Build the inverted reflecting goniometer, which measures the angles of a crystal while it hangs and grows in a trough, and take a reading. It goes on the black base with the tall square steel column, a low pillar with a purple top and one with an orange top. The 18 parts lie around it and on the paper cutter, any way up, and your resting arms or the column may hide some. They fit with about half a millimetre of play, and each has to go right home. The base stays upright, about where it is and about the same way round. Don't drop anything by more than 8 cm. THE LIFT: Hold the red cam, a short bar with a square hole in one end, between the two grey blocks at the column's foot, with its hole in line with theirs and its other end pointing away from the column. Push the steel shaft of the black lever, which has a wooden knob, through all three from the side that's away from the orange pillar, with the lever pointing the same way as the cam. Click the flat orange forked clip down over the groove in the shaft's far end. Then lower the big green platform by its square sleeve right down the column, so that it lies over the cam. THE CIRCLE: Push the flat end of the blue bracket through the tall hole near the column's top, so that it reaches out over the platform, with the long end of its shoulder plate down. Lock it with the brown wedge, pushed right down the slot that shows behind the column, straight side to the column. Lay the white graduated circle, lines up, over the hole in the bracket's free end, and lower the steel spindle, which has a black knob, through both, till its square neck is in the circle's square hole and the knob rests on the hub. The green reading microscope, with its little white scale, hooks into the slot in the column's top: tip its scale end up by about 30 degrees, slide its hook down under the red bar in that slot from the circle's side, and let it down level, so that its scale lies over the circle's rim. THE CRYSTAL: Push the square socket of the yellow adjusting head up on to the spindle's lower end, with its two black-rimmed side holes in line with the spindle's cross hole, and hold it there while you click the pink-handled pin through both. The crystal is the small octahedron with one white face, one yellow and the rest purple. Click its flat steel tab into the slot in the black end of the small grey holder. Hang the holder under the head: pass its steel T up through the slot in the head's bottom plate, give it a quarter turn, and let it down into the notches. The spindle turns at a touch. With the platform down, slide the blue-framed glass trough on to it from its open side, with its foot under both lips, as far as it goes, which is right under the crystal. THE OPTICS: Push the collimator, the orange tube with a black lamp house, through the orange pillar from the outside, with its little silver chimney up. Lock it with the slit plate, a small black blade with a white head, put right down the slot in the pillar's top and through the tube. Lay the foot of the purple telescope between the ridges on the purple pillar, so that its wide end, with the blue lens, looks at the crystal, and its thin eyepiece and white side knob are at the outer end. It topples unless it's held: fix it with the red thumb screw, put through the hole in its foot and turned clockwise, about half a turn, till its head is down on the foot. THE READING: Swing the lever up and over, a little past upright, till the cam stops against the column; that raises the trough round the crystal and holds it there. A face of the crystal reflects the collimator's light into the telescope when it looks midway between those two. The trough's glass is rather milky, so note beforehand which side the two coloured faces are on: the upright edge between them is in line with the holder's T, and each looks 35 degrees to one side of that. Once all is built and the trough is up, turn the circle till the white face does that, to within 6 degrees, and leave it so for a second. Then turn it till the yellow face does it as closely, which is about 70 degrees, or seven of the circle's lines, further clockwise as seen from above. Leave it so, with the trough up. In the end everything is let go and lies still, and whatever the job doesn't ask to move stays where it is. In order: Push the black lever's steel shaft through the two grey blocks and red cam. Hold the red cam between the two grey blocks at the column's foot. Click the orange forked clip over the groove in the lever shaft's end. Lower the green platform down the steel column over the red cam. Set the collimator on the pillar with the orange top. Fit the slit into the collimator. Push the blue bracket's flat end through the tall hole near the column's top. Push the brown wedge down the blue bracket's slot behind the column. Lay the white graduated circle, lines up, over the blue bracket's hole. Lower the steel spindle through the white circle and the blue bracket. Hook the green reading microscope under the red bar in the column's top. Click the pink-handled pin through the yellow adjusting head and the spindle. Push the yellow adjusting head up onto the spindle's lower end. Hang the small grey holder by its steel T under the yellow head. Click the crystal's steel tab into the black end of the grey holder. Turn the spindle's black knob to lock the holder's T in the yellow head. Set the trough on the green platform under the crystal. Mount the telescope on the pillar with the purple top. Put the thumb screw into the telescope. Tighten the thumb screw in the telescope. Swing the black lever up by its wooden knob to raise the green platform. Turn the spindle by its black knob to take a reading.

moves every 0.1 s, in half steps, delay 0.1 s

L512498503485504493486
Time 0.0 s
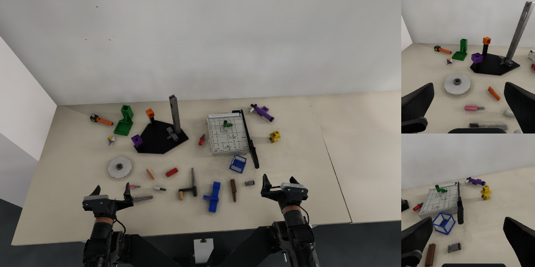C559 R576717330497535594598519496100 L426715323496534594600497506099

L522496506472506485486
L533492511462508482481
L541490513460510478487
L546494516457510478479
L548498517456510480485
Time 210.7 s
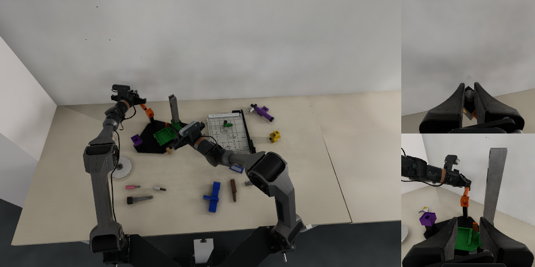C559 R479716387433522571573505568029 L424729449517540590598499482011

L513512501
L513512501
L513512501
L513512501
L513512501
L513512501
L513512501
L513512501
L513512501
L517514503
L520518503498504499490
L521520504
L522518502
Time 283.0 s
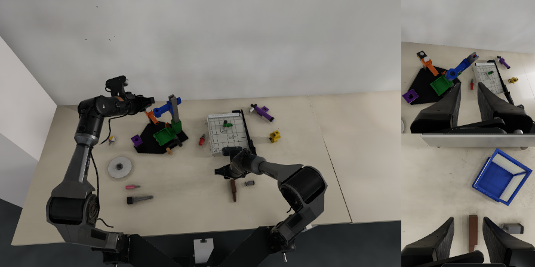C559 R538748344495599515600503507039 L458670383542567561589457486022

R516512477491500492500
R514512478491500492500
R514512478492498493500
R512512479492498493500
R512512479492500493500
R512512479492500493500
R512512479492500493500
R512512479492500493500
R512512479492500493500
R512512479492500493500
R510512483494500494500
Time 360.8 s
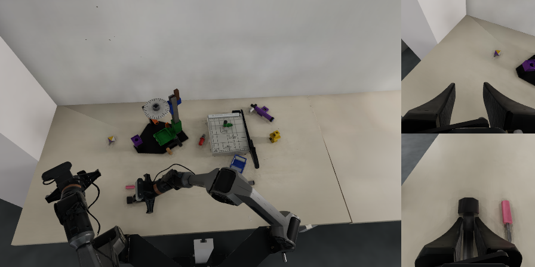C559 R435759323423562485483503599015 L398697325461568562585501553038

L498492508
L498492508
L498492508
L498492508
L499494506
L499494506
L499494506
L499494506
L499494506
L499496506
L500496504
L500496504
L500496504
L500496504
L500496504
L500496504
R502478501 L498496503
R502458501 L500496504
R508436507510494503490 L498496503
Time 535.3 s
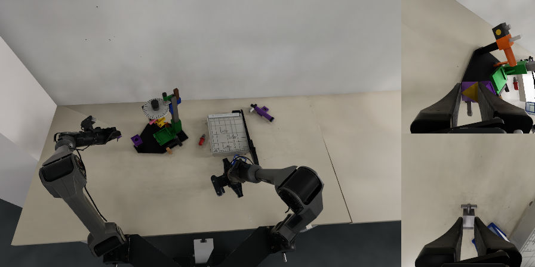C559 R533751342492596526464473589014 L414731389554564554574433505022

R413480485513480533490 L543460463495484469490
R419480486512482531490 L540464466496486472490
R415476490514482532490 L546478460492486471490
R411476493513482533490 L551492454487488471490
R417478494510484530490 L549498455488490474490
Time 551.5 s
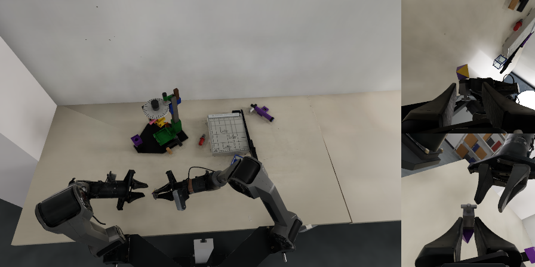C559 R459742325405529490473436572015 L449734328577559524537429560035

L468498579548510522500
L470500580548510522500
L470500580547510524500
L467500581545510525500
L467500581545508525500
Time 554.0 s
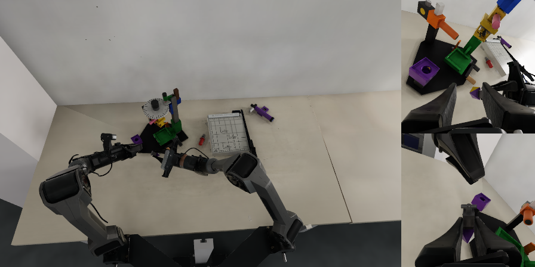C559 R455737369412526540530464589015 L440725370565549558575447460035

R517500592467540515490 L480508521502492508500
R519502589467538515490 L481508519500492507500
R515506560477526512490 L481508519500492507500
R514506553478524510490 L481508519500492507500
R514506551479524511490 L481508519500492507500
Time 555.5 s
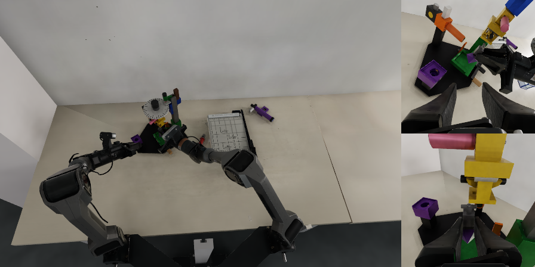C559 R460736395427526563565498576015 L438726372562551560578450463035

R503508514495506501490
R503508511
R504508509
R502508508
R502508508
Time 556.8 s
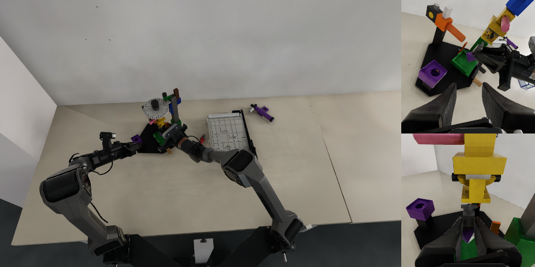C559 R460737396429528564567500574015 L437726372561551560578450463035

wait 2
R504494505
R506488506501500498490
R508482507
R508474507504500498490
R503472502
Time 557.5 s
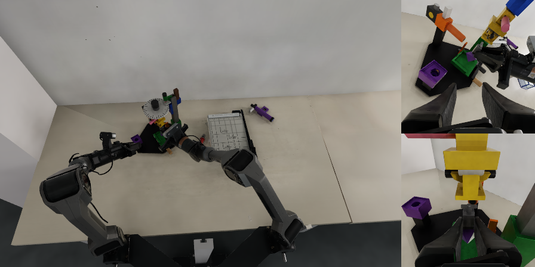C559 R461738397430530565568500573015 L437726372561551560578450463035

R500472500
R498476499
R498480499
R498480499
R498480499
R498480499
R498480499
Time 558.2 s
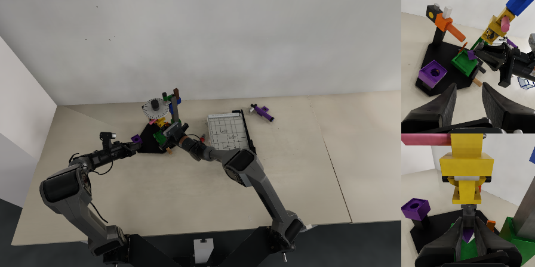C559 R461737398430529565568500573015 L437726372561551560578450463035

R498484499
R498490499
R501494498
R499494497
R499496497
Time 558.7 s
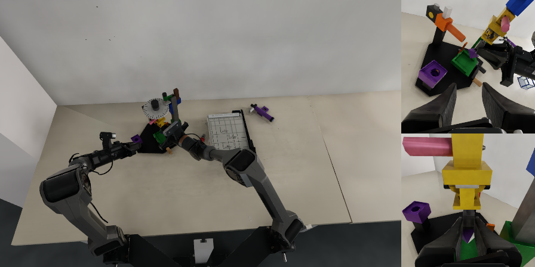C559 R461735398430528565568500573015 L437726372561551560578450463035

hold
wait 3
R499498497
R496498495502498501490
R498500496
R498498496
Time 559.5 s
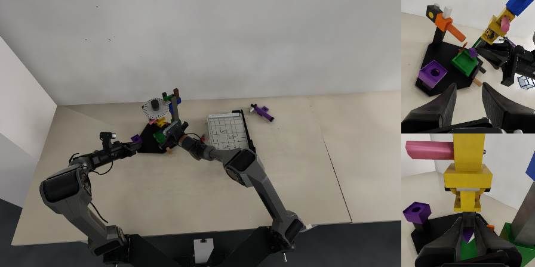C559 R461734398429528565567498574015 L437726372561551560578450463035

R499496497
R499496497
R499494497
R499494497
R499496497
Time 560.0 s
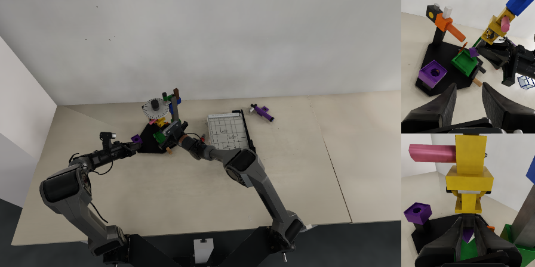C559 R461733398429527565567498574015 L437726372561551560578450463035

R501496498
R501494498
R501494498
R501494498
R501496498
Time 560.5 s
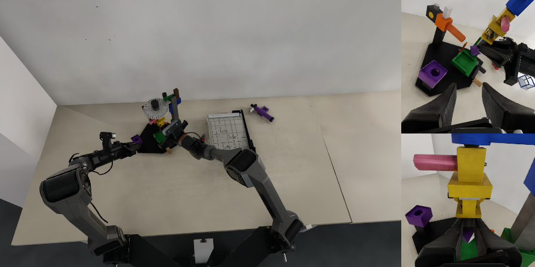C559 R461731398429526565567498574015 L437726372561551560578450463035

R501494498
R501494498
R501496498
R501496498
hold
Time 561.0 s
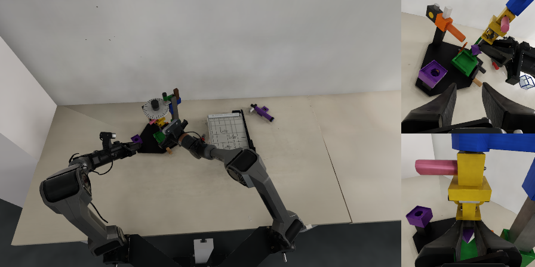C559 R461731397429527565567497574015 L437726372561551560578450463035

hold
hold
hold
hold
hold
hold
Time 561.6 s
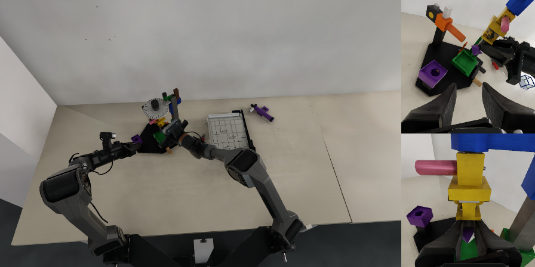C559 R461731397429528565567498574015 L437726372561551560578450463035

L505458519508508510506
L508416537515514518506
L516384543519518526507
L526372539520518529505
L540376531520520529500
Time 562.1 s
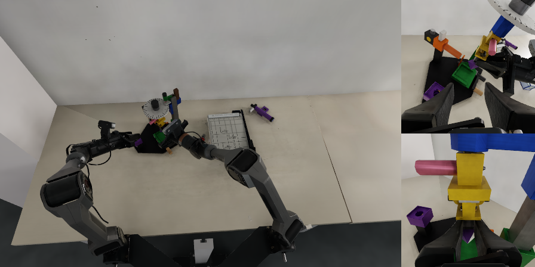C559 R461731397429528565567499574015 L438711380560552561580464451044

L551380528518522528500
L567388524518526528500
L580394523517528527500
L576414530517522529500
L568432539517514534500
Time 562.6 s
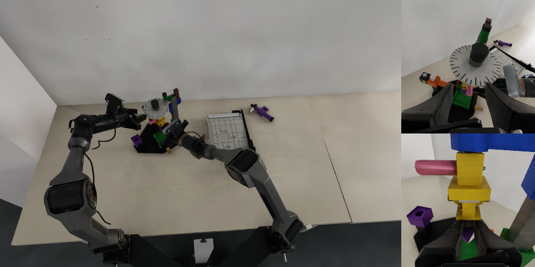C559 R461731397429528565567499574015 L449690387560554558575486435044

L541466529512506523500
L515490518504500512500
L500504507
L497502505
L498500503
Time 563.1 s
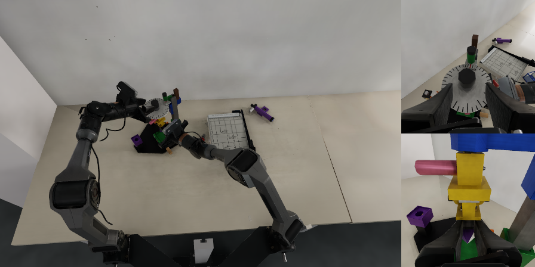C559 R461731397429528565567499574015 L456684391558558558571498430044

L498500503
L498498503
L498498503
hold
hold
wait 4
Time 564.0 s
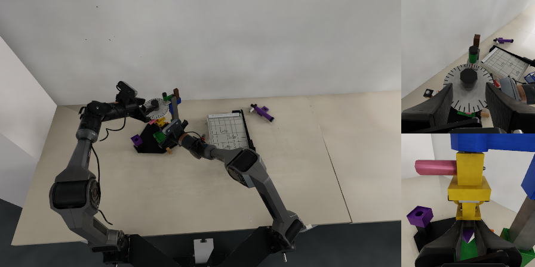C559 R461731397429528565567499574015 L456684391557558558572499431044

hold
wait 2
L508508510
L514514520
L518518525
L513516517
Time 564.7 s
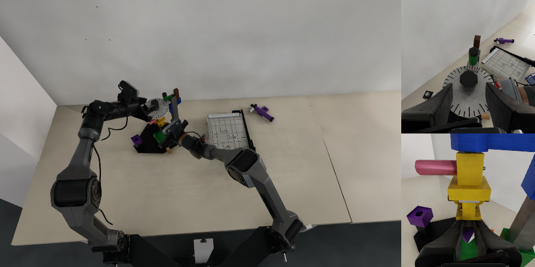C559 R461731397429528565567499574015 L458685393557558558572499431044

L511512513
L511510513
L511510513
L512510512
L512510512
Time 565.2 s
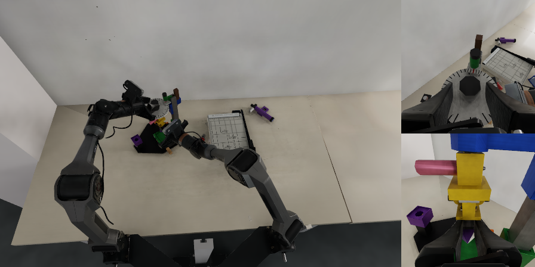C559 R461731397429528565567499574015 L460688396556559558572499431044

L511510513
L508506510
L504504505
hold
hold
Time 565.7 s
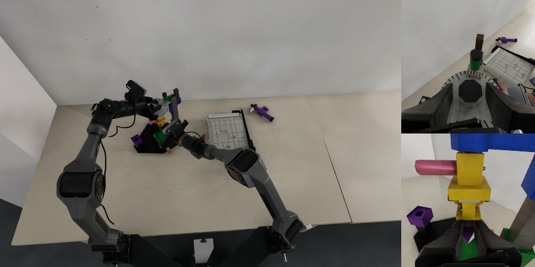C559 R461731397429528565567499574015 L461690398556559558572500431044

hold
L502500501500500496495
L502500501500500496495
L500502500501500498492
L497504501500500500492
L498506499499500502492
L498506499497500501492
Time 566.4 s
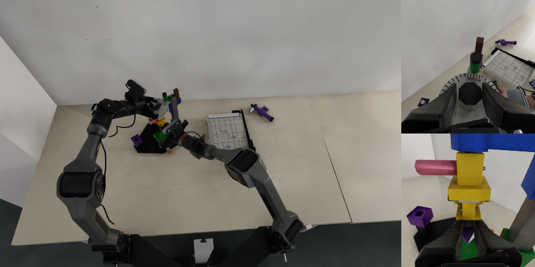C559 R461731397429528565567499574015 L462689398557557559572499431031

L498506499500500500492
L498506499500500500492
L498506499499500502495
L498506499497500501495
L498506499498500499506
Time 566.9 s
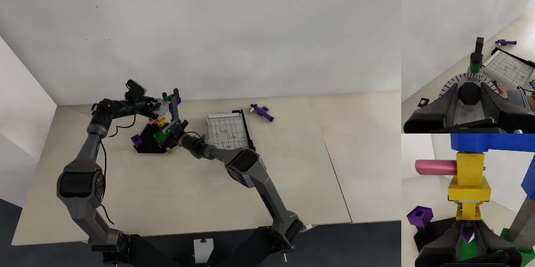C559 R461731397429528565567499574015 L462689398557557559572499431030

L498506499
L498506499
L498506499
L498506499
R500500500500510500490 L497502501500484500500
R500500500500520500490 L496500502498470499500
R502500501500530500490 L496500502498458499500
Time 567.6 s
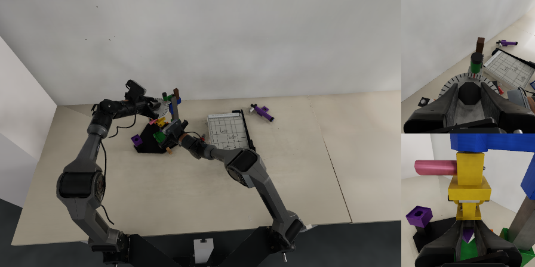C559 R461731397431528567570498572015 L462689398554557562577498436030

R502500501499534502490 L496500502500454500500
R503500502499538502490 L496500502500456500500
R502500504499538502490 L496500502500460500500
R501500505500528500490 L495500501502466501500
R503500507502516501490 L495500501502470501500
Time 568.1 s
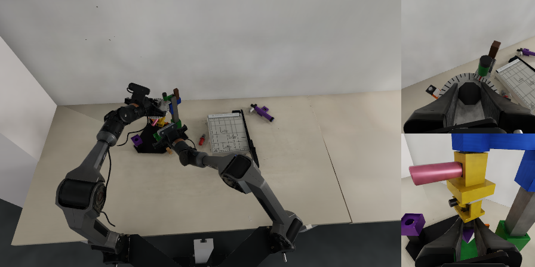C559 R461731396449529581584499554015 L461689399533558574592498461030

R501500505502506501490 L496500500502474501500
R500500504 L497500501502476501500
R500500504 L497500501502476501500
R501500505 L496502500502476501500
R500500507 L496502500501474503500
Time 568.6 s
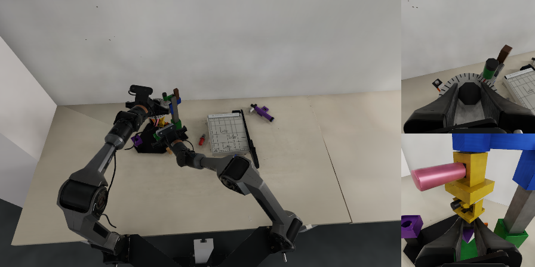C559 R461731396450529582585499553015 L461689399519558579598497479030

R500500504 L496502500501472503500
R500500504 L496502500499466502500
R500500504 L493502500499460502500
R500500504 L493502500499456502500
R500500504 L493502500499454502500
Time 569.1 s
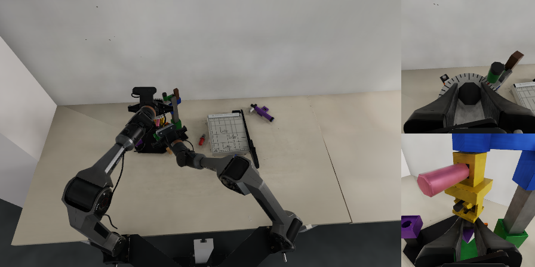C559 R461731396450529582585499552015 L461689400499558581600498502030

R500500504 L491502499499452502500
L491502499500452500500
L492502498500454500500
L492500498500454500500
L493500496499458502500
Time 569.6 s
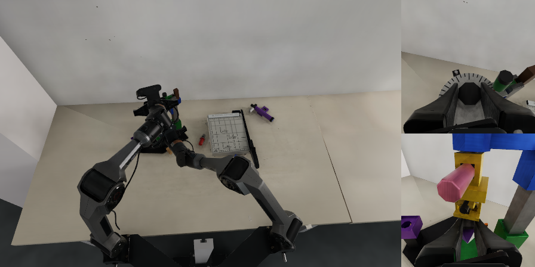C559 R461731396450528582585499552015 L460689400474559577594498534030

L495500497499460502500
L495500497501474503500
L498500496501486503500
hold
hold
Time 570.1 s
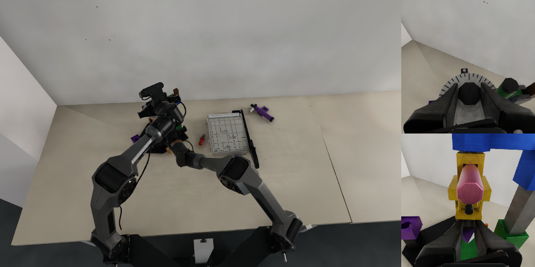C559 R461731396450528582585499552015 L459689400462559571587498549030

hold
hold
hold
hold
hold
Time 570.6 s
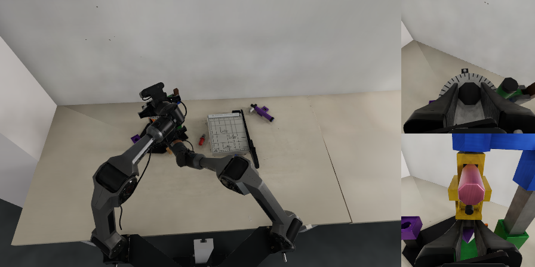C559 R461731396450528582585499552015 L459689400461558571587499550030

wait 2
R500502500
R503504499
R503506499
R502508501
R502510501
R503512499
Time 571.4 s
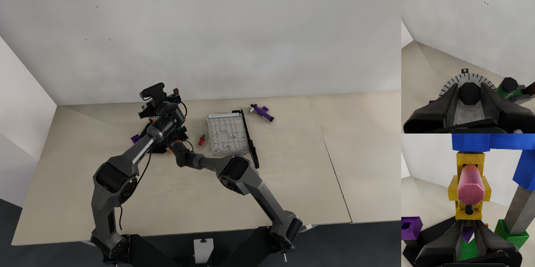C559 R461731396450527582586499552015 L459689400460558571587499549030

R503512499
R503510499
R503510499
R503510499
R503510499
R503510499
R503510499
R503510499
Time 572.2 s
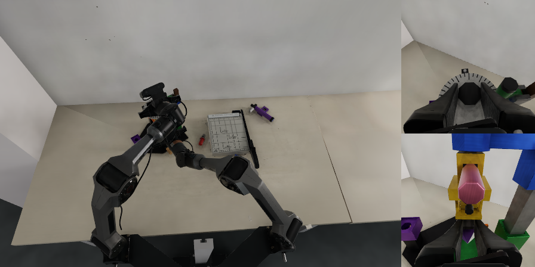C559 R461731396450527582586499552015 L459689400460558571587499549030

R503510499
R503508499
R503510499
R503510499
R503510499
R503508499
R503510499
R502512501
R502514501500500500490
R500516500
R500518500
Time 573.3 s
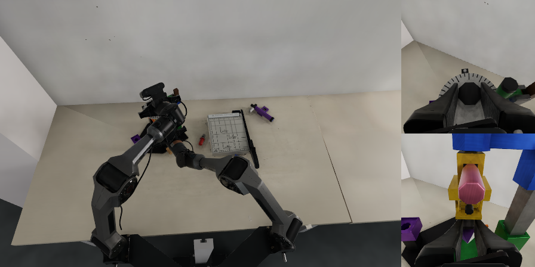C559 R461731397450526583585499552015 L459689400460558571587499549030

R500518500
R503518499
R501514498
R503512499
R503510499
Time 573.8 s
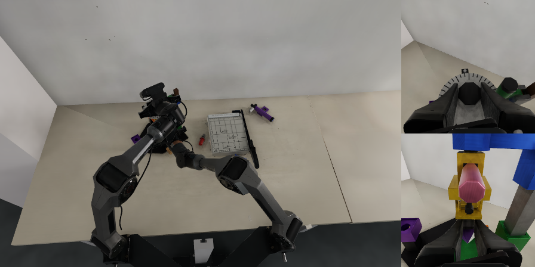C559 R461731397450525583585499552015 L459689400460558571587499550030

R501508498
R501508498
R501508498
R503510499
R501510498
R501508498
R501508498
R501508498
R501508498
R501508498
R501508498
R501506498
R501504498
R500504500
hold
R501504498
hold
R500504500
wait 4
R502502501
R502498501502500501490
R502498501502500501514
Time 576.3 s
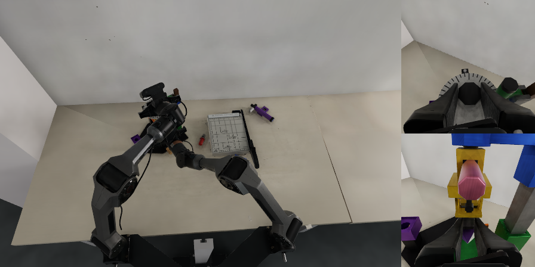C559 R461732397450526583586499552015 L459689400460558571587499550030

R502500501500500500513
R502500501500500500510
hold
R496500495
R496498495
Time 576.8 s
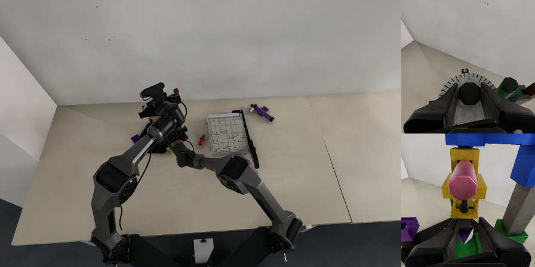C559 R461731398451526583586499551026 L459689400460558571587499550030

R496498495
R496498495
R496500495
R496500495
R496500495
R496500495
R496500495
R496500495
R498500496
hold
R506498487
R512498477
R517498473
R511500478
R509500482 L500500500500498500520
R507500481 L500500500500500500520
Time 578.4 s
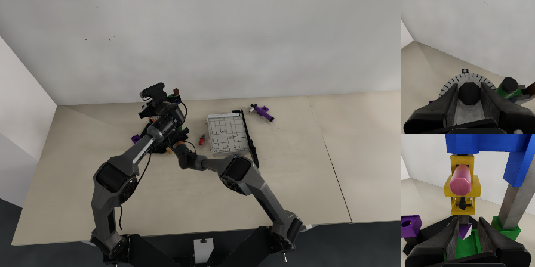C559 R464730395451526583586500551026 L459689400460558571587499550038

R506500478 L500498500500500500511
R506502478 L500496500
R506502478 L500494500
R505502480 L500494500
R502502485 L500494500
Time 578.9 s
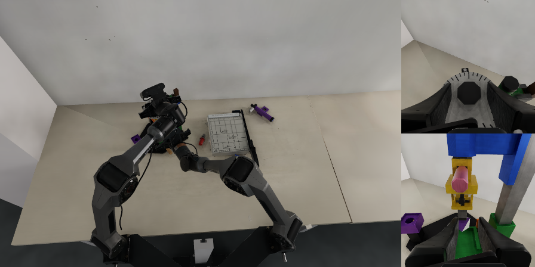C559 R466729392451526583586500551026 L459689400460559571587499550049

R500504488 L500494500
R498504492 L500494500
R498506492 L500494500
R498506492 L498494499
R498506492 L498494499
R498506492 L498496499
R498506492 L498496499
R499504495 L498496499
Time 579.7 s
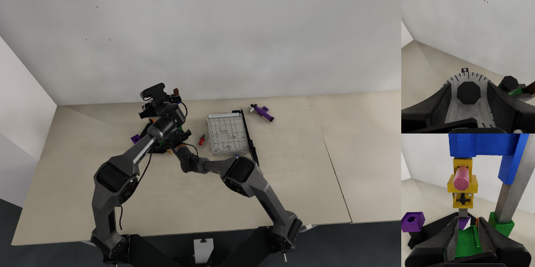C559 R466729391451526583586500551026 L460689400460558571587499549049

R499502497 L498496499
L498496499
L498496499
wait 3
R522480495497500501500
R543460491495498501500
R547456491493498503500
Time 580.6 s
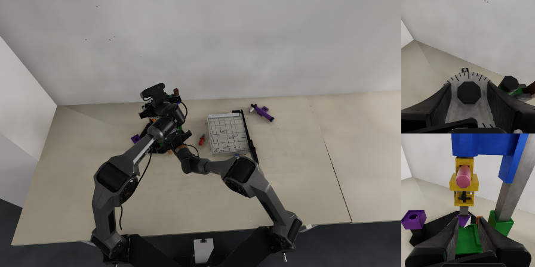C559 R468726389450526582585500552026 L459689400460559571587499550049

R553452502491498504500
R559454510489498503500
R566452514486498501500
R548468513488500500500
R551470505488500500500
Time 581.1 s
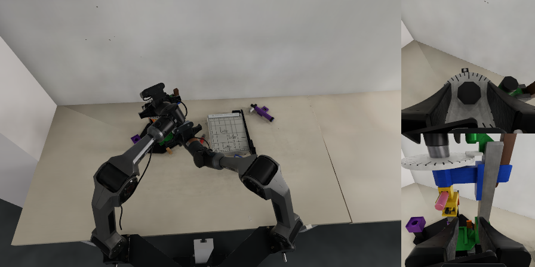C559 R479714390448529581585506552026 L459689400460558571587499550049

R558472500488500500500
R568466497487498499500
R553474502491500499500
R556476497489500498500
R564478492488500497500
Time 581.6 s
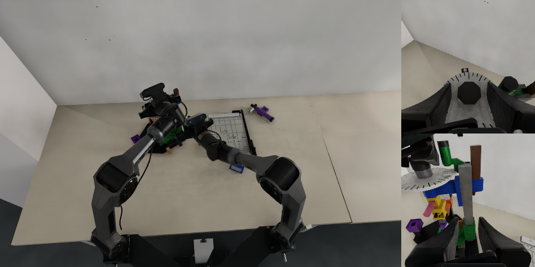C559 R490706389448532579585509552026 L459689400460558571587499550049

R576474487486500496500
R556482492489502498500
R557486488490502497500
R565488481489502495500
R579484478487504494500
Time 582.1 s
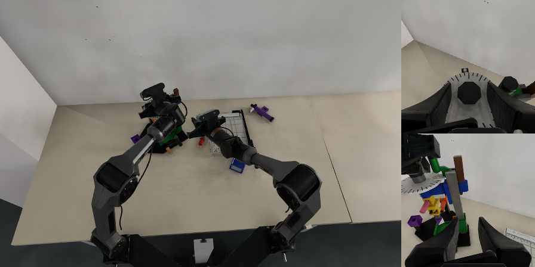C559 R503700386448538577585511551026 L459689400460558571587499550049

R559488484489504495500
R559494480489504495500
R566496472487504494500
R581496467487506494500
R560498478489504495500
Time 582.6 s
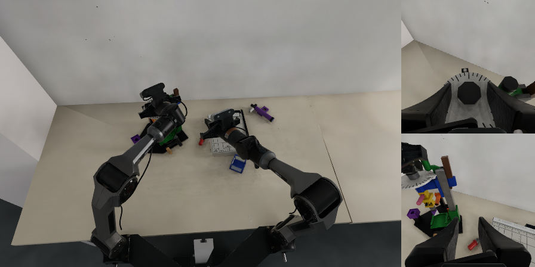C559 R516696381452543576587512548026 L459689400460558571587499550049

R559502475489504495500
R566504468487506494500
R578506461485506493500
R557506472489504495500
R553510467489504495500
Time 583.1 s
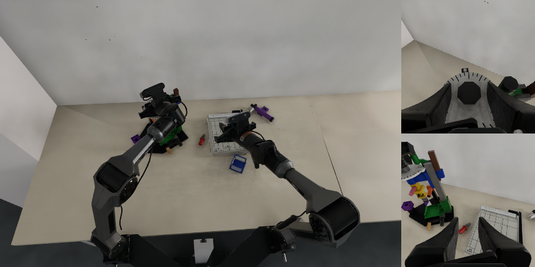C559 R529694374457549576590512543026 L459689400460558571587499550049

R560512459489506495500
R571514452485508493500
R551512466490506494500
R549516462488508493500
R558518455488510493500
